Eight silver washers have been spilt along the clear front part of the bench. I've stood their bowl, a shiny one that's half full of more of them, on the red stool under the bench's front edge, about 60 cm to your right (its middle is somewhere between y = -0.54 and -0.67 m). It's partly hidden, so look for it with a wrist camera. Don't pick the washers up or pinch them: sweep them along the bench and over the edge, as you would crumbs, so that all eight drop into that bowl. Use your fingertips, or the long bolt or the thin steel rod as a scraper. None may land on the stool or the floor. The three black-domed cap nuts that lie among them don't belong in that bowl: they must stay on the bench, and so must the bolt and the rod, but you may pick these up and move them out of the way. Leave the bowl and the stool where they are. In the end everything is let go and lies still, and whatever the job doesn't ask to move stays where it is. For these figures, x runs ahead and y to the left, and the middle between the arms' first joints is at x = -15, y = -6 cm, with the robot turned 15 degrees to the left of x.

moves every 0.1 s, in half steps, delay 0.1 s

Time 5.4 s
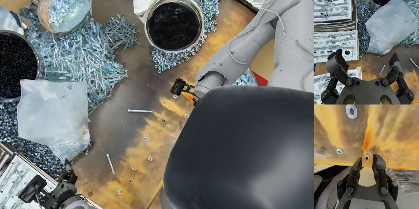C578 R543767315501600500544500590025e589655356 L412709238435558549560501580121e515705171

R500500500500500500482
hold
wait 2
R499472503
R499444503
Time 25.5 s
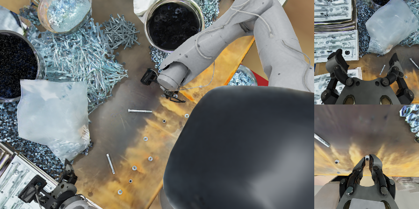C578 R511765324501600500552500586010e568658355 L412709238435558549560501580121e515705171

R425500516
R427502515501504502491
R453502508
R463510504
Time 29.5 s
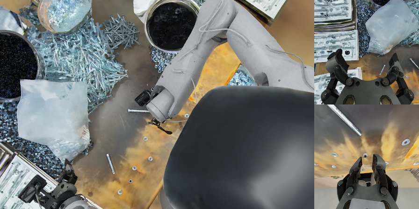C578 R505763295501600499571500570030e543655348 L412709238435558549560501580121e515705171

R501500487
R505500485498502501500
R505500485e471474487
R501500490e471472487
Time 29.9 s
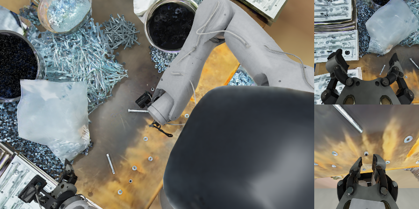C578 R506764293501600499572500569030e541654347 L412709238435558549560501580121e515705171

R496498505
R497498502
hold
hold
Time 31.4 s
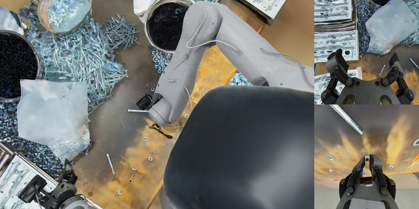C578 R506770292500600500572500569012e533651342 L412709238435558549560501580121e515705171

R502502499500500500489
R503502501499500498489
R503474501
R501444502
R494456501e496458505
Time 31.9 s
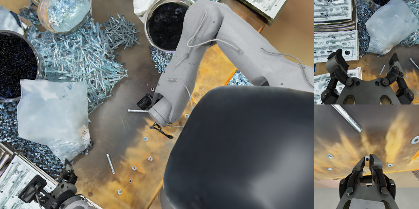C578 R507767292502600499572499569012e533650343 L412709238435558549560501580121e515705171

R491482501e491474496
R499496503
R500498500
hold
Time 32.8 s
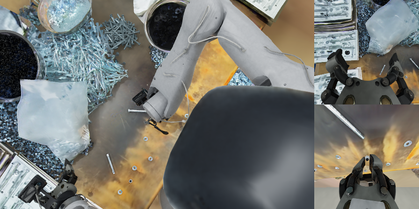C578 R501764296501600499574500568012e532645343 L412709238435558549560501580121e515705171

R447506547501508502490e479480485
R448502549504506502490
R449500546503506501490
R445502548502506499490
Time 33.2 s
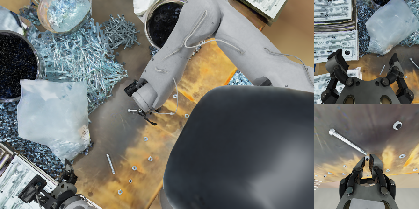C578 R492765305501600499577500564012e529642341 L412709238435558549560501580121e515705171

R447500547503506501490
R453510541503508501490
R460518534501508502490
R467520530501506502490
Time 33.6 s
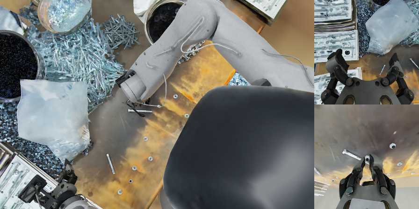C578 R482766313501600499580500560012e527643338 L412709238435558549560501580121e515705171

R483512518e485504483
R494512506e486500485
R499514503
R499510503500500500519
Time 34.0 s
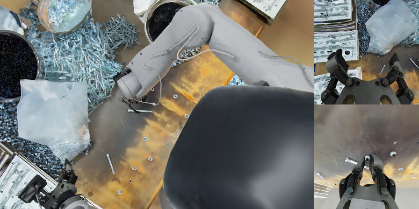C578 R478769316500600499581500559012e524644336 L412709238435558549560501580121e515705171

R503506501499500498519
R500502500500500500516
hold
hold
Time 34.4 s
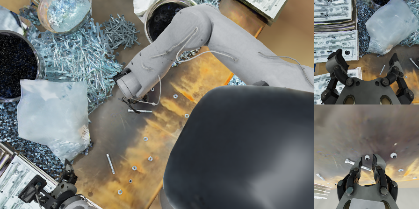C578 R478769316500600499581500559029e524645335 L412709238435558549560501580121e515705171

hold
hold
R500478500
R500454500
R496462505
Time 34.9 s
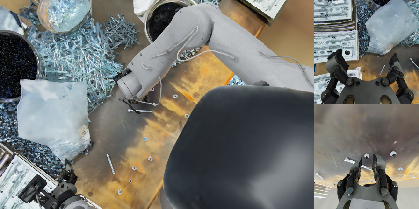C578 R479767315501600499581500559030e524644336 L412709238435558549560501580121e515705171

R494482506
R499496503
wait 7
R498500471500502500500
R496500441500504500500
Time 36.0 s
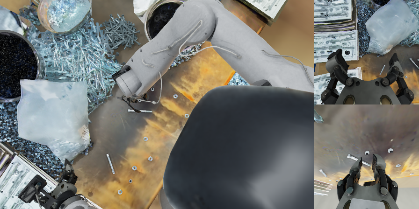C578 R478764316500600500581500558030e525641337 L412709238435558549560501580121e515705171

R495502428
R497502427497502502500
R496502425
R498502428497502499500e475502471
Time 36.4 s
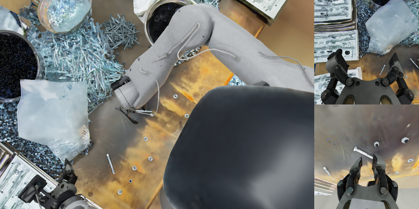C578 R477763304499600500583501555030e523642334 L412709238435558549560501580121e515705171

R497502427497502499500e473502465
R493500429499502503500
R494500430
R498502428498502501500
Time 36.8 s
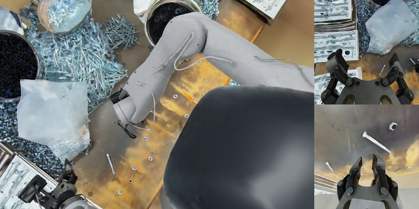C578 R476763291498600499585502553030e518644328 L412709238435558549560501580121e515705171

R496502425498504501500
R495502428e477506460
R493502429497502502500e476504458
R493500429499504503500
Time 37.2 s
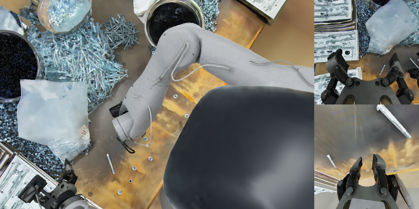C578 R475763277498600498586503550030e515646322 L412709238435558549560501580121e515705171

R494500433
R495500428497502502500
R494502426
R494502430498502501500
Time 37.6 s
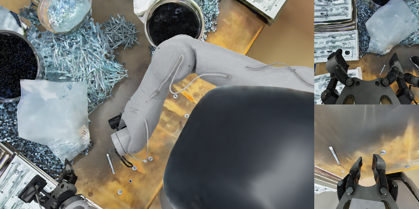C578 R474763265496600498588505547030e511648315 L412709238435558549560501580121e515705171

R495500428498504501500
R493500424498504504500
R495500428
R498502428498502501500e498536463
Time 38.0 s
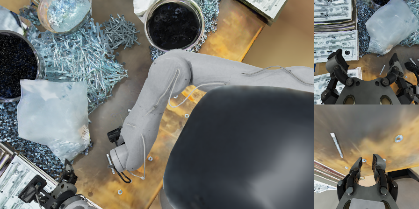C578 R473763252495600497589506545030e509652306 L412709238435558549560501580121e515705171

R496500429498504501500e501542464
R499502427496504500500
R500502455
R498500463498502501500
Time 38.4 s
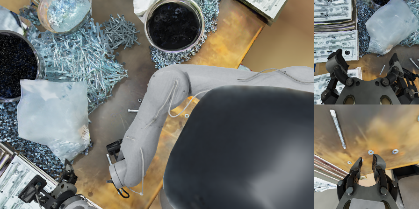C578 R472763240494600497590507543030e509658300 L412709238435558549560501580121e515705171

R496500467e507526484
R498500463498502501500e507530484
R503502467
R500500474
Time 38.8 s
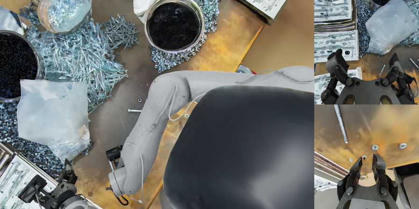C578 R471763234493600497591508542030e509661296 L412709238435558549560501580121e515705171

R498500478
R499500479498502501500e506522491
R500500481e508524495
R503502479
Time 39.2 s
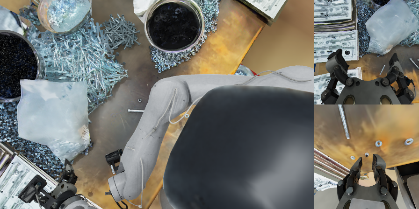C578 R471763231492600496591509541030e510663294 L412709238435558549560501580121e515705171

R499502487
R501500490
R501500494
R500500496
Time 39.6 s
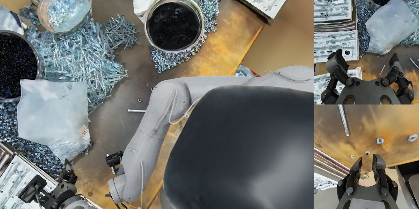C578 R471763229492600496591509541030e510665293 L412709238435558549560501580121e515705171

R501500494
R501500494
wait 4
R498520501
R498536504
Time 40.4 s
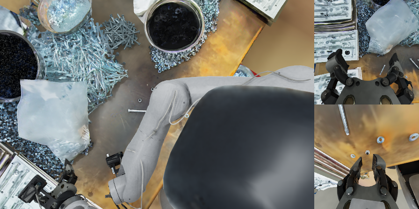C578 R471764228492600496591509541030e510665292 L412709238435558549560501580121e515705171

R502530503
R504518502e510522496
R502514499e511522498
R503512501499502498470
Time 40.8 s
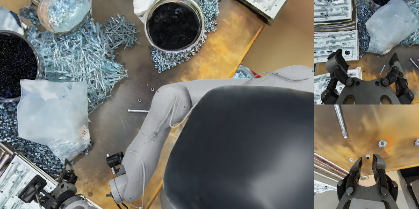C578 R471768228492600496591509541030e512669291 L412709238435558549560501580121e515705171

R502506503499502498470
R499502503500500500482
R499502503500500500489
R501502502500500500489
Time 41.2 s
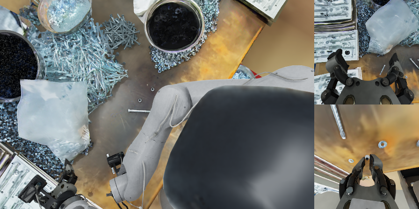C578 R471769228492600496591509541012e512670291 L412709238435558549560501580121e515705171

R501502502502500499489
R501474502
R501446502
R496456500e498492523
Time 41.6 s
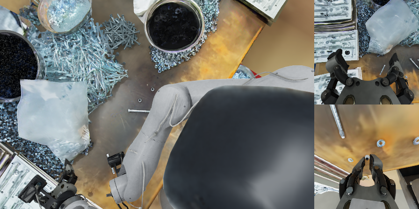C578 R472767228493600496591508540012e512670291 L412709238435558549560501580121e515705171

R494484501e503504512
R501500502
hold
hold
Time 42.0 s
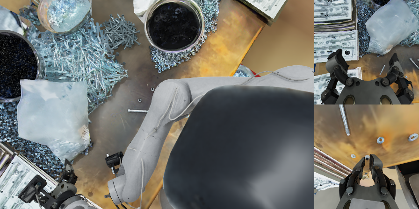C578 R471763229493600496591508541012e512668294 L412709238435558549560501580121e515705171

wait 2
R495502529500494500490
R489504559501486497490
R483506572503488498490
R482506573504488500490
R485506571502484499490
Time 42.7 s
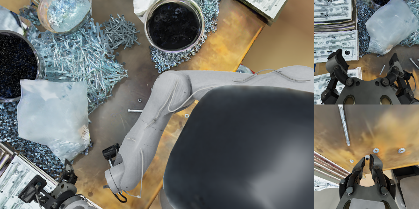C578 R469764238494600496587507548012e512666300 L412709238435558549560501580121e515705171

R484506569502486499490
R485506571503488498490e492458524
R485504573503486498490e488450519
R478500578506486501490
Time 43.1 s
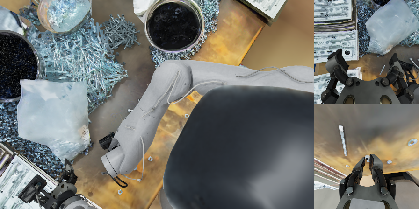C578 R467765250497600495582505558012e512662306 L412709238435558549560501580121e515705171

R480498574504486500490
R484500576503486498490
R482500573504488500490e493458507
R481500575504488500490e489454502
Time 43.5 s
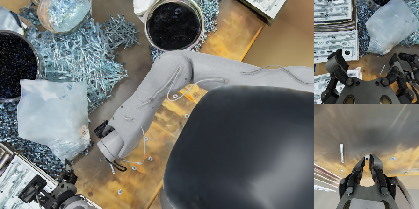C578 R464765264498600496575504566012e511655310 L412709238435558549560501580121e515705171

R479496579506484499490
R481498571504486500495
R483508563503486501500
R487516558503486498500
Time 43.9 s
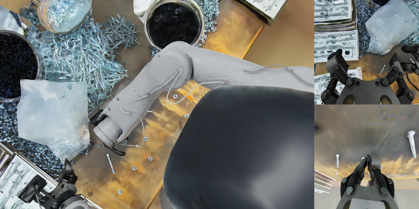C578 R461765277500600498567502574000e510649311 L412709238435558549560501580121e515705171

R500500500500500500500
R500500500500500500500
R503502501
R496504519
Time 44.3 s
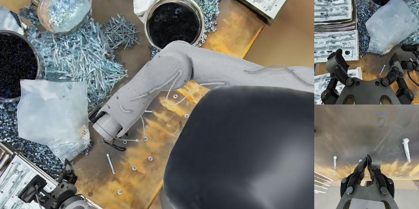C578 R461766280501600498565501576000e510649311 L412709238435558549560501580121e515705171

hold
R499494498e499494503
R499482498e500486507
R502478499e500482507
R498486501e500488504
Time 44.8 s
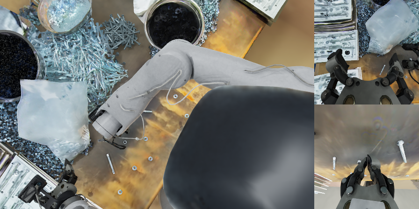C578 R461765281501600499564501577000e510648312 L412709238435558549560501580121e515705171

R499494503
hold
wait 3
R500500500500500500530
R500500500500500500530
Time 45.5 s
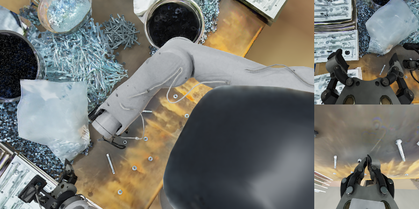C578 R461764281501600499564501577003e510647312 L412709238435558549560501580121e515705171

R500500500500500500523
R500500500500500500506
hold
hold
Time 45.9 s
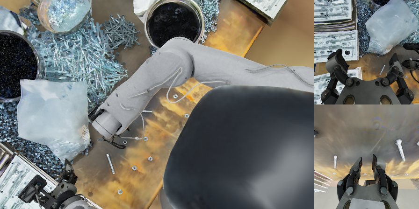C578 R461764281501600499564501577029e510646312 L412709238435558549560501580121e515705171

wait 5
R500500507501496502500e501496502
R503502527503484505500e502488511
R513504551505468508500e507474522
R530504571506456506500e510464531
R550502577506448501500e513456536
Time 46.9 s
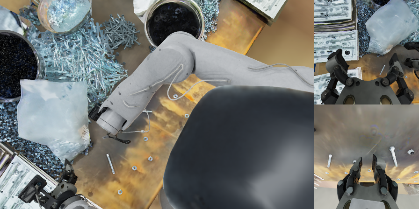C578 R462764287496600500550502586029e511643315 L412709238435558549560501580121e515705171

R567498576502448496500e516454537
R577496567502454492500e518456533
R571496557501464490500e516464525
R550496535499476491500e510478515
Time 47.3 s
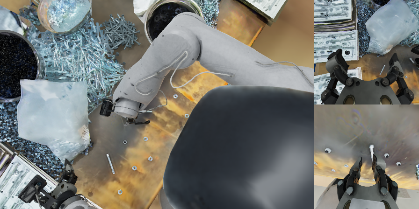C578 R475764300498600500517500599029e514635321 L412709238435558549560501580121e515705171

R522498517501492497500e504490507
R505498504
hold
hold
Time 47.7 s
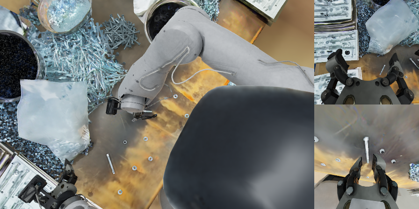C578 R479764303500600500510500600029e515633323 L412709238435558549560501580121e515705171

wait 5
R499510498
R499518494499498498500
R497522492
R499518491
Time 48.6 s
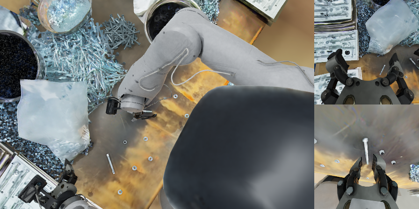C578 R479765303500600500510500600029e514634323 L412709238435558549560501580121e515705171

R499516494
R499516494500496500500
R499512494
R500508493500498500485
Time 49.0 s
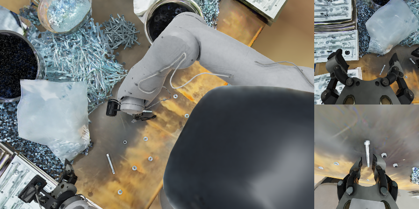C578 R478768303501600500508500600029e514637322 L412709238435558549560501580121e515705171

R499504494500500500485
R500506496500500500490
R498508497
R498506497500500500485
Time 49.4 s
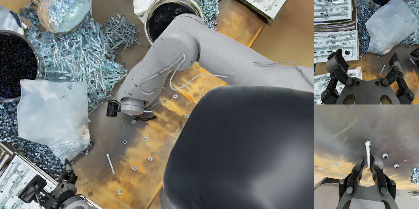C578 R478769302501600500508500600016e514638321 L412709238435558549560501580121e515705171

R498502497500500500485
R501502497500498500491
R501502497500498500491
R501502497500500500491
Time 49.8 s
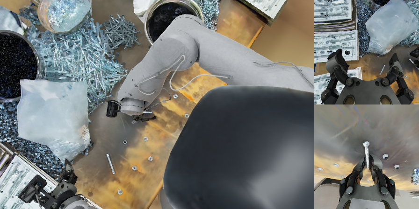C578 R478770302501600500508500600010e513638321 L412709238435558549560501580121e515705171

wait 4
R501472497
R501444497
R494454501
R494480506
R501496502
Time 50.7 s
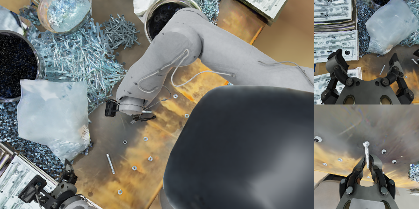C578 R478763301501600500508500600010e514633322 L412709238435558549560501580121e515705171

hold
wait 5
R495500470500508500491
R489502441498518501491
R489502434497516502491
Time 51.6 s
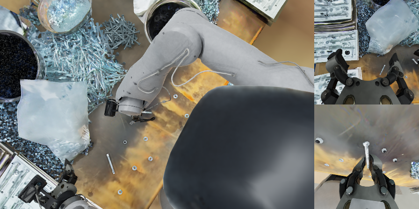C578 R478762299501600501514499599010e514633321 L412709238435558549560501580121e515705171

R490504435498516501491
R487502430498520501491
R488502432497516502491
R489502434498516501491
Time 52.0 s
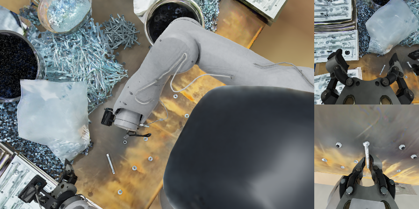C578 R476763286500600499527501596010e512637318 L412709238435558549560501580121e515705171

R487504430498520501491
R488504432497514502491
R489504434497516499491
R489502429498520501491
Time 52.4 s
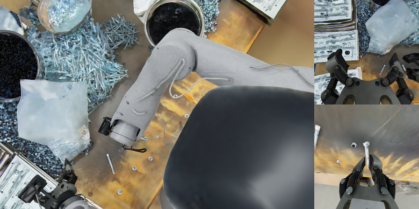C578 R474763275500600499540501592010e510641314 L412709238435558549560501580121e515705171

R488502432497516502491
R491504433496516500491e488518462
R487502430498520501491e488518454
R490502438501516502491
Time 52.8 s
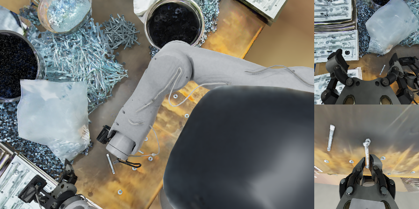C578 R471763262499600497553503585010e509646308 L412709238435558549560501580121e515705171

R491502433498516501491
R489502434498518501491
R490502435497516502491
R496502460498508501491e495504470
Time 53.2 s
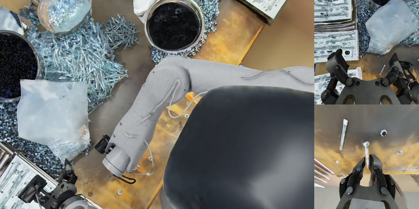C578 R469763250498600497563503577010e507650301 L412709238435558549560501580121e515705171

R497502469499506498491e495500470
R490500473501506502491
R491502470499508503491
R498502471498506501491
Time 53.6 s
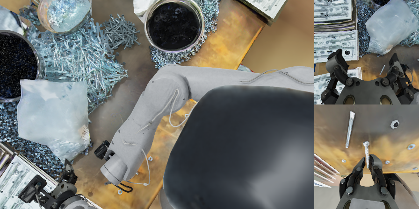C578 R468763244498600497568504574010e507652296 L412709238435558549560501580121e515705171

R498502478500506500491
R497500480
R496500482498504501491
R497500483
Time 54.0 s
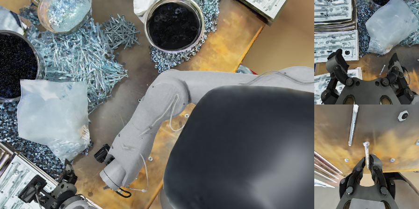C578 R468763240497600497570504571010e507653294 L412709238435558549560501580121e515705171

R497502483500504500491
R498502485
R500500488
R500500496
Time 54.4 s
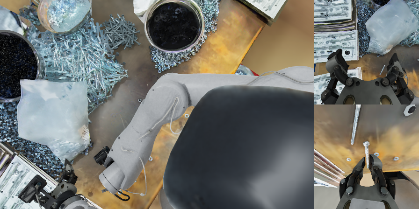C578 R467763238497600497572504569010e507654292 L412709238435558549560501580121e515705171

hold
hold
R500520496498500501506
R501540494498498501500
R505538497
